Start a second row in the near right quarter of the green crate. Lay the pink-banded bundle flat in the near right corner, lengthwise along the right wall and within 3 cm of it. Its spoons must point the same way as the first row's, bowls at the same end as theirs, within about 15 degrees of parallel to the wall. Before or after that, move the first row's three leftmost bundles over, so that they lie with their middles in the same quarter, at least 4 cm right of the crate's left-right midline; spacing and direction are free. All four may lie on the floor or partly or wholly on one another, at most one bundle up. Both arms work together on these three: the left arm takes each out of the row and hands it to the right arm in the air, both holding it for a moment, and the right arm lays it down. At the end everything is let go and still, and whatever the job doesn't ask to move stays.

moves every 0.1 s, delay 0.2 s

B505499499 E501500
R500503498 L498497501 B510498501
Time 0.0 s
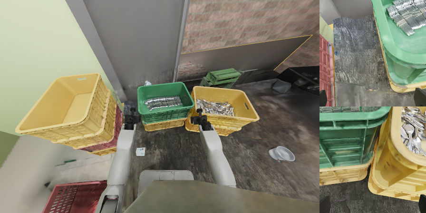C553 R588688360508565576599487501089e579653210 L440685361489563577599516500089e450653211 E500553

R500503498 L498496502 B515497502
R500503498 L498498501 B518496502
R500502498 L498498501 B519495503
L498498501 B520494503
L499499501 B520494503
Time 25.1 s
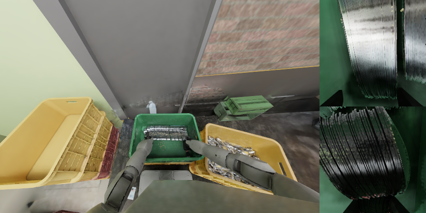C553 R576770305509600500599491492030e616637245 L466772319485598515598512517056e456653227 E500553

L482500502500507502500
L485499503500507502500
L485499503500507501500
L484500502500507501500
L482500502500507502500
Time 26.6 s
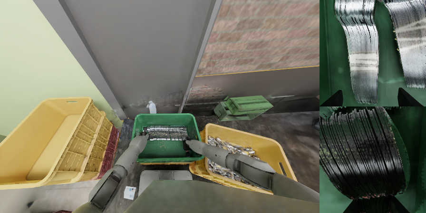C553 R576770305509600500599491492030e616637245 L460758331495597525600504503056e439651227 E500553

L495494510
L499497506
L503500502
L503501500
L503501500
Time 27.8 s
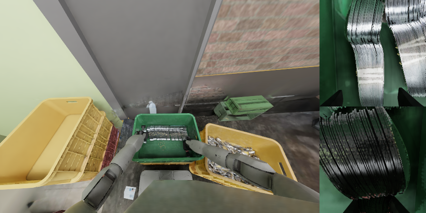C553 R576770305509600500599491492030e616637245 L457756335500595530600500501056e434649229 E500553

R500501500500500500519 L499503513501496500500
R500501500500500500517 L499507523503494500500
R500502497 L497511530503492501500
R500499494 L499516521502495500500
R499493495 L502519510
R498482496 L501520502
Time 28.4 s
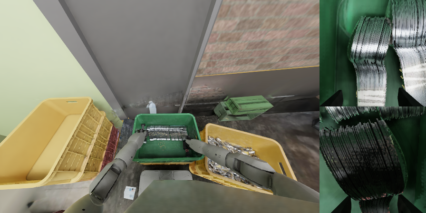C553 R575769307509600501599491492047e617637246 L456759343497594533600500509056e439649235 E500553

R502475496 L498520498
R503475497 L500518498
R503479496 L501517500
R502486495 L501512504
R501492495 L501508505
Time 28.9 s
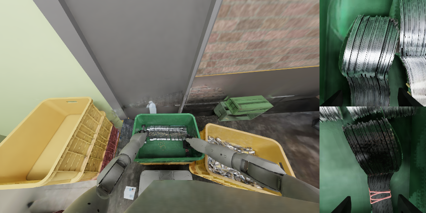C553 R573758307509600502599491492047e623634244 L457768344497594534600500510056e445648242 E500553

R502498495 L500505503
R502501495 L499503500
R503503495 L499501500
R503503495
R502502496 L498502499
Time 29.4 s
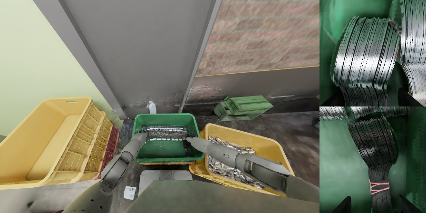C553 R573754307508600502599492492047e626632244 L457771345497594534600499510056e448647246 E500553

R501502498 L498502499
hold
hold
hold
L500501500499500500460
L500501500500499500460
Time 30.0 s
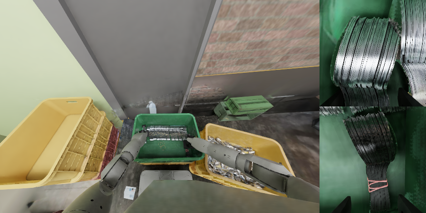C553 R573755306509600501599491492047e626632243 L457771345497594534600499510056e448647246 E500553

L501501501500500500460
L502501499500500500463
L502501500500500500463
L501501500500500500463
L501501500
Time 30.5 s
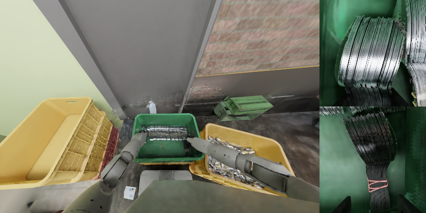C553 R573755306509600501599491492047e626632243 L456771345496594534600501510039e447647245 E500553

hold
R495498504501499503500 L501494499
R489496507501498506500 L500485500
R478489516503495514500 L503469505501500498490
R469482526505493521500 L505459505502501497490
R465472534507491525500 L521454509505502489490
R463467536508490527500 L536457508506504482490
R463461533507490528500 L549462501506506475490
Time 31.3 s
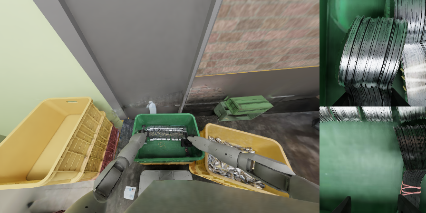C553 R562752309487599503599513498047e627631244 L458764341497595530600500510039e442649237 E500553

R464457530507491528500 L557464496506507472490
R468453526507491527500 L557459494506506470490
R472450523507491527500 L552454495506506471490
R478446520507491527500 L549446496507506470490
R482444519507491526500 L544443495507505471490
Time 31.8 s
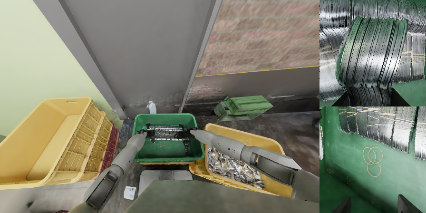C553 R539727324432573506573565521047e631625251 L487744337545582534588452498039e435650226 E500553

R488443517506491525500 L540438493506505471490
R491441516506492525500 L539435490506506470490
R496443513507493524500 L534430488506506469490
R500447510506493522500 L531426488506505469490
R502458508505494517500 L524427487506505471490
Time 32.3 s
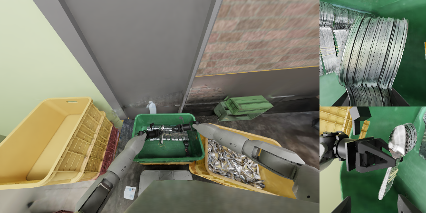C553 R528695331405531498527589537047e632621256 L507719330581548532554417486039e431649219 E500553

R502466509505496513500 L519428486506505472490e487497493
R501477507503497509500 L513438488505504475490e487497497
R501486504502498505500 L508446491505504479490
R500495502 L502461498504501486490
L503468500503501489490
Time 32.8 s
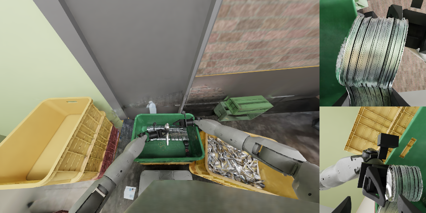C553 R529677333401505490500590544047e633619259 L518691322596508526514403479039e427649214 E500553

L503475501503500491490
L501480503503500493490e495499504
L501482504502500494490e495499504
L500482505502500495490
L498481508503499495490
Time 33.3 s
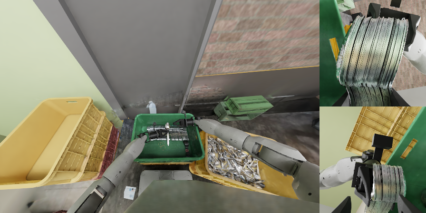C553 R529676333401504490499590545047e633619259 L519686320597501525506403477039e425648213 E500553

L499481507503499495490
L500485505502500496490
L501493502
hold
hold
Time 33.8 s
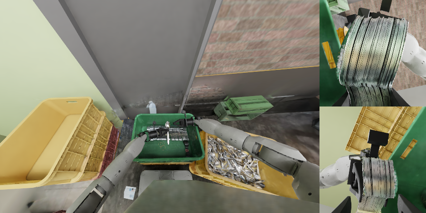C553 R529676334401504490499589545047e633619259 L519682321597496525503403475039e425648214 E500553

hold
R495503498500500501531
R491504497500500501531
R481507493500500501517
R476509490
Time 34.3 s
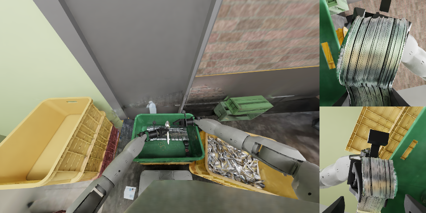C553 R528676334401504490499589545068e632619259 L519681321597496525502403475039e425648214 E500553

R477509490
R481507492
R483504495
R483502496
R485502495
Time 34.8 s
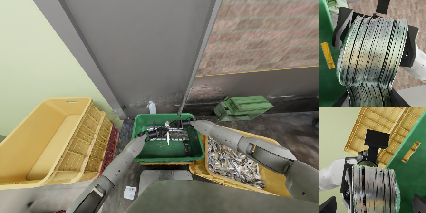C553 R519678332401504490499589546077e628622260 L519681321597496525502403475039e425648214 E500553

R488502496
R494503497
R498503498
R500503498
R500503498
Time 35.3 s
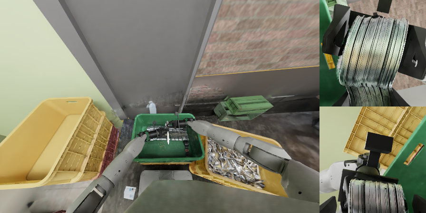C553 R514678331401503490498589546077e625623261 L519681321597496525502403475039e425648214 E500553

R501503498
R501502499
hold
hold
R500501500500499500460
R500501500500499500460
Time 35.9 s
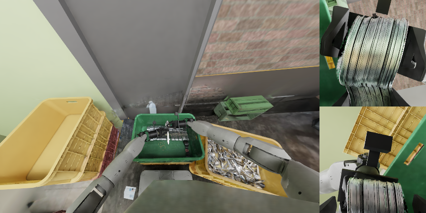C553 R514678331401503490498589546077e625624260 L519681321597496525502403475039e425648214 E500553

R500502500500500499460
R500500499500500500460 L499502501
R500501500500500500460 L499502501
R499500500500500500460 L500502501
R500500500500500500460 L500502501
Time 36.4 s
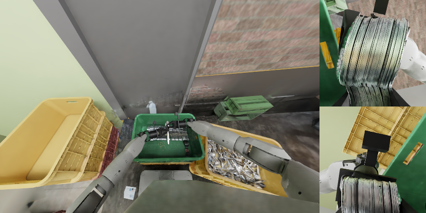C553 R514679331401504490499589546041e625624260 L519681321597495525502403475039e425648214 E500553

L500502501
L499502501
hold
hold
L500502501
L500502501
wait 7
R500508500e499508501 L500508500e500508500
R500515500e499515501 L500516500e500515500
R500520500e499521501 L500521500e500520500
R500522500e499522500 L500523500e500522500
R500523500e499523501 L500523500e500523500
R500523500e499523501 L500523500e500523500
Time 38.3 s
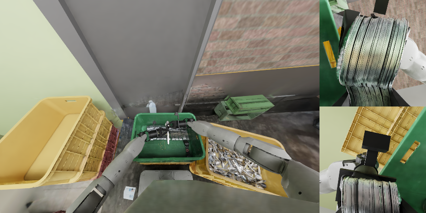C553 R512677330400504491499589546041e624622260 L518679321597495524502403475039e422646214 E500553

R501522501e499523501 L500523500e500523500
R501517500e499516500 L500517500e500516500
R500511500e499510501 L500511500e500510500
R500506500e499506501 L500507500e500506500
R500504501e500505501 L499506500e500505500
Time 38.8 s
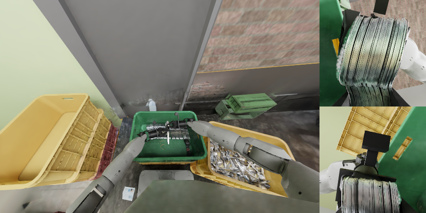C553 R512676336400504491499589546041e623621265 L517678327597495524501403475039e422645220 E500553

R500505500e500506501 L499506500e499506499
R500505499e500506501 L499505500e498507499
R500505500e500506501 L499506500e498506500
R500505499e499505500 L499505500e499505500
R500504500e500505501 L499505500e499505500
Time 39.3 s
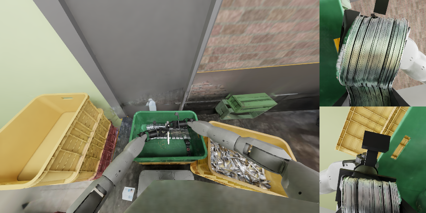C553 R511674329400504492500589546041e622618257 L517676320597495523501403476039e421643214 E500553

R500505500e500506501 L499505500e498506499
R499505500e500506501 L499505500e498506499
R500505500e500506501 L499506500e498506500
R500505499e499505500 L499505500e499504499
R500504499e500504500 L499504500e499503499
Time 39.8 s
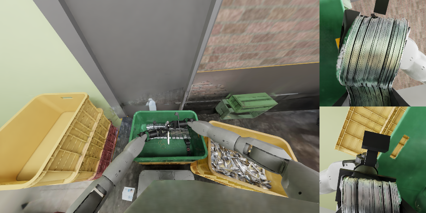C553 R511673329400504492500589545041e622618257 L517676320597496523501403476039e421643214 E500553

R499502500e500503501 L499503499e498503499
R499502499e500503501 L499502500e498503500
R500502500e500503501 L499503500e498503500
Re500503501 L499503500e498503499
L499502500
hold
L499502500
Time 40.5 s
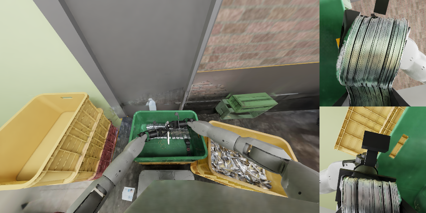C553 R511674329400504492500589546041e622618257 L517676320597495523501403476039e421643214 E500553

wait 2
L500501500500500500540
L500501500500500500540
L500502499500500500538
R499496501 L501505497499501501517
R499493504 L501506495
R499492506 L501506496
R499493505 L501505497
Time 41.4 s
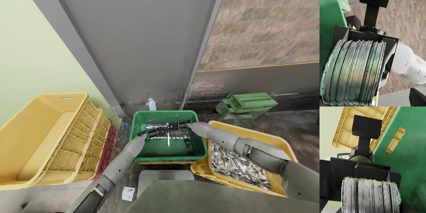C553 R512677327401506491502590544041e621619257 L516674321597494524500403474079e421643214 E500553

R499494504 L501505497
R499497502 L500504498
L500503499
R506501500 L493503497
R512501501 L486503496
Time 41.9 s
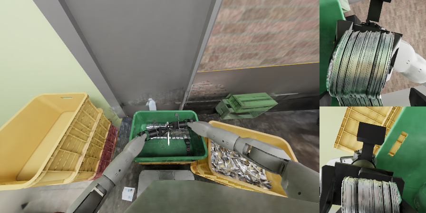C553 R511675328400505491500589545041e622618257 L516674321597494524500403474079e420642214 E500553

R515511502499501494490 L474508498499498502500
R516523503499503488490 L465513501498495503500
R513541501497505479490 L474527519493488509500
R508552497496505474490 L487540536489481515500e513507498
R510557493495506471490 L498540544489478515500e529512502
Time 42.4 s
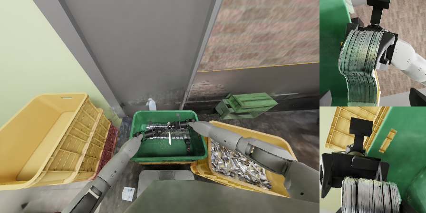C553 R516680330401516495512589544041e624617256 L506678323596500529507403477079e418641213 E500553

R512555491495506470490 L501540543489478515500
R520551489495506470490 L493538544489476515500
R526550489496506469490 L488537542488476515500
R532545487496507470490 L483538535488476516500
R538542486495507469490 L480536531488476516500
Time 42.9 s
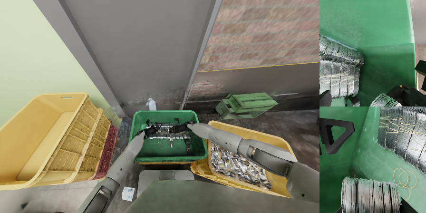C553 R523707329424564503562572532041e625618255 L500701343571538560542409508079e430646213 E500553

R542536483495506469490e503500498 L477532524488476516500
R546532483496506468490e502499501 L475530520488476517500
R547522484496505469490 L472525514489476517500e538504513
R548516487497505470490 L471523509489477517500e537502515
R540519487498504476490 L474518501488476516500
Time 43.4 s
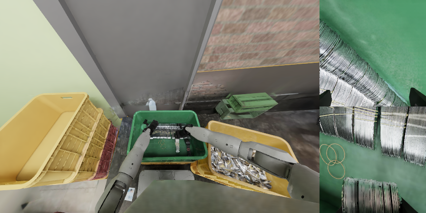C553 R542725322469595503594530516041e625618253 L485720356523569568556433549079e447648218 E500553

R532526484498503481490e495503503 L474516496488476516500
R518533484498501489490e491505506 L475509493489477516500
R511533490499498494490 L474506490489478516500
R509524499501499496490 L478508494491481514500
R511518500501499495490 L483512498493484511500
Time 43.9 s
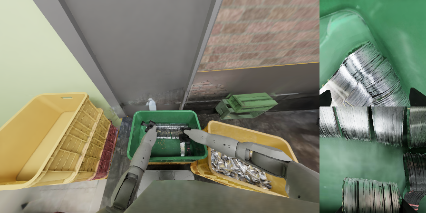C553 R555735314496600499600504509041e623620254 L468728353471582550544466583079e462648226 E500553

R511512497500499495490 L492519508496491506500
R511509495500498495490 L499523517499497502500e517489536
R511506496500498495490e501497505 L500518517e513491529
R511506496500498495490e502496507 L503512512
R511503501501498496490 L504505507
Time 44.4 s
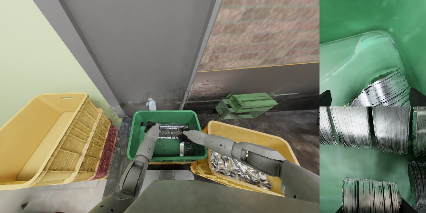C553 R555740315496600500600504508041e620621254 L460738354451580535532479593079e469644239 E500553

R511501506502499496490 L503501503
R510502502501499496490
R506504497
R504504496
R502503498
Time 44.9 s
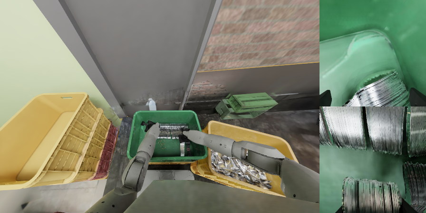C553 R556740315500600501600500509041e620620256 L461739356451580535532479592079e471642244 E500553

R501501501
hold
hold
hold
hold
hold
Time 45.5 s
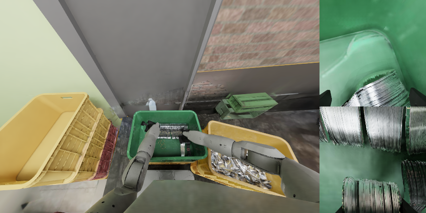C553 R557740315500600500600500510041e620620256 L461739356451580535532479592079e471642245 E500553

R501508500 L500507505
R500514500 L500513509
R498519499 L500514510
R496521497 L500509512
R493518495 L500509508
R494514495 L501509504
R496511496 L500510501
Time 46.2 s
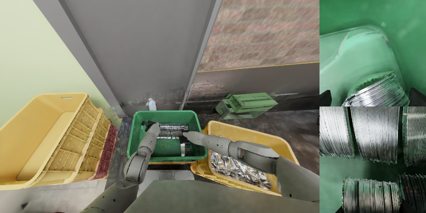C553 R559747316501600501600499509041e617622257 L461744360451580535532478592079e473639252 E500553

R498510498 L500510499
R498507498 L499508497
R498505497 L500507495
R497503496 L500507493
R497503497 L500507491e493505494
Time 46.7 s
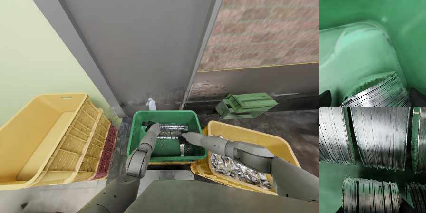C553 R558750315501600501600499509041e614624257 L461748360451580536532478592079e474637256 E500553

R497503497 L500507490e491507492
R498503496 L497509486
R497502497 L497508485
R499502498 L498508483
L498509481497500500500
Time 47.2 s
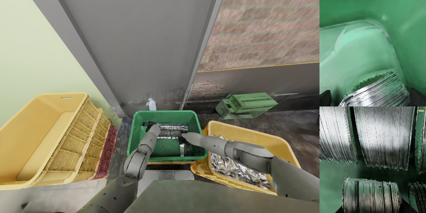C553 R558751315501600501600499510041e614624257 L462747360451579538532476592079e472638255 E500553

L498510481496500500500
L497510483496500500500
L497511485496500500500
L497511486496500500500
L497511486496499500500
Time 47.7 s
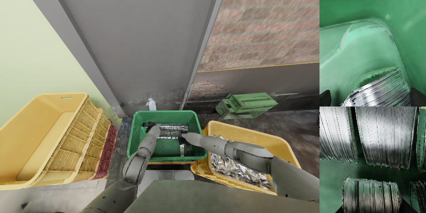C553 R557751315501600500600499510041e614624257 L462746358452578539532474591080e471640250 E500553

L497511486496499500500
L497511486496499500500
L498511487497499500500
L497510488497499500500
L498509488497499500500
L498509488497500500500
L498510488497499500500
L498510489497499500500
L498509489497499499500
L499509489497499499500
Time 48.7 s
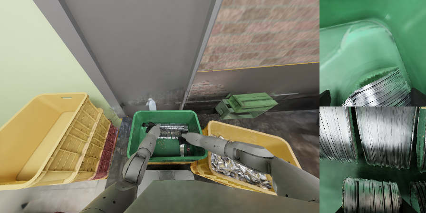C553 R557751315501600500600499510041e614624257 L462746357451578540533474591081e471640250 E500553

L499510489497499499500
L499510489497499499500
L499509489497499499500
L499509489497499499500
L498510487497499499500
L496510484497499499500
L494510483497499500500
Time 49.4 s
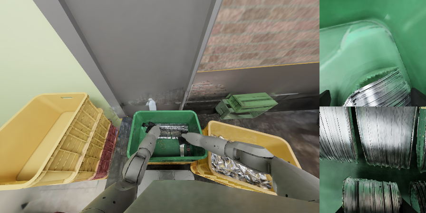C553 R557751315501600500600499510041e614624257 L462746357451578540533474591081e471640249 E500553

L493510482497498500500
L490510481496498500500
L488510481496498500500
L486510482496498500500
L484511482496498500500
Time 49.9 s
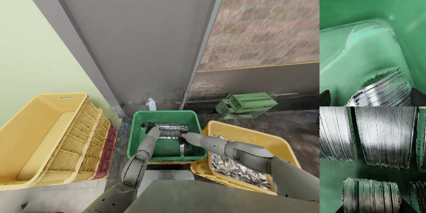C553 R557751315501600500600499510041e614624257 L462746356452578540533474591081e470642246 E500553

L482511482496498500500
L480511482497497501500
L478511481497497501500
L477511481496497501500
L476511481496497501500
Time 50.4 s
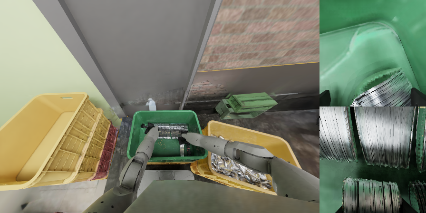C553 R557751315501600500600499510041e614624257 L460746354454579541535473590081e468643243 E500553

L476511481496496502500
L477511482496496502500
L479511483496496502500e488503497
L480511483496496502500
L480511484496496502500
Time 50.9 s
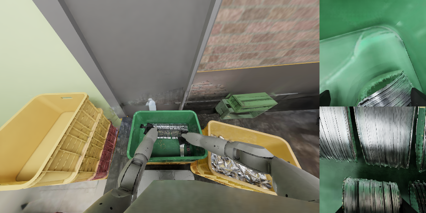C553 R557751315501600500600499510041e614624257 L458746353454579541535473590081e466644241 E500553

L481511484496496501500
L481511484496496501500
L481511484496496501500
L481511483496496502500
L481511484496497502500
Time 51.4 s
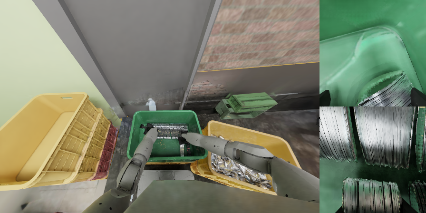C553 R557751315501600500600499510041e614624257 L458746353454579542535473590081e465644241 E500553

L481511484496497502500
L481511484496496502500
L481511484496496502500
L481511483496496502500
L500500500500500500500 B500500500
hold
L497502498
L497502498
L497502498
L497502498
L497502498
L497502498
L497502498
L498502498
L500496502
L502492505
L505485511
L509479518
L513472517502506500500
L517466515501511499500
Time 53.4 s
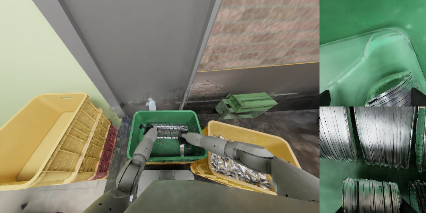C553 R557751315501600500600499510041e614624257 L457745351453581536532478592081e463644240 E500553

L517473506497521498500
L515484497493527498500
L512489491492530499500e481506476
L512489490491530498500e484505479
L517489492491528497500
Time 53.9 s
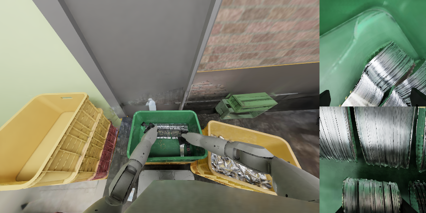C553 R557751315501600500600499510041e614624257 L464737347466587536558489581081e456647232 E500553

L521488495492527496500
L514487501495522497500
L510487506498518497500e495501497
L509489508500512497500e504502498
L514490509501508497500
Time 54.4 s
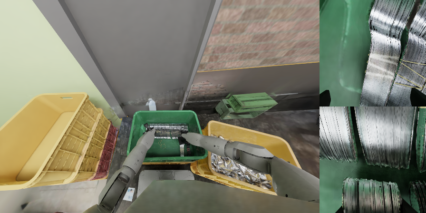C553 R557751315501600500600499510041e614624257 L468737336482595527587503549081e447648224 E500553

L519494507501505497500
L515492511503503497500
L511491514504501497500
L510491514504501497500
L510492514504501497500
